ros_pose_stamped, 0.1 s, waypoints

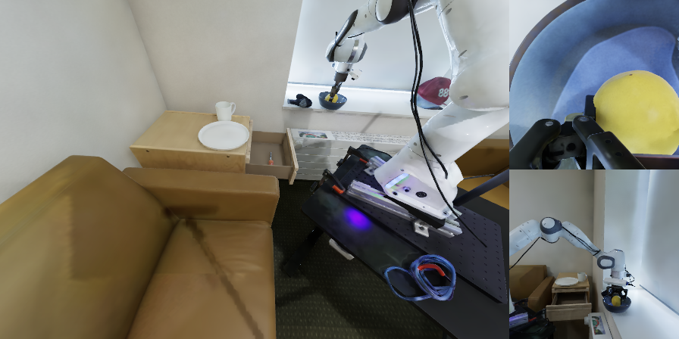R 513 -482 289, -3 -1 -100, -19 98 -1, 61. Camera 95 635 674, 49 -50 -72, -67 -74 6
pose: {position: {x: 0.5132, y: -0.4816, z: 0.2885}, orientation: {x: 0.097, y: -0.995, z: 0.005, w: 0.017}}
gripper: {position: 0.0607}

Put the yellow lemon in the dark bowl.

pose: {position: {x: 0.5236, y: -0.4880, z: 0.2792}, orientation: {x: 0.097, y: -0.995, z: 0.000, w: -0.002}}
gripper: {position: 0.0208}
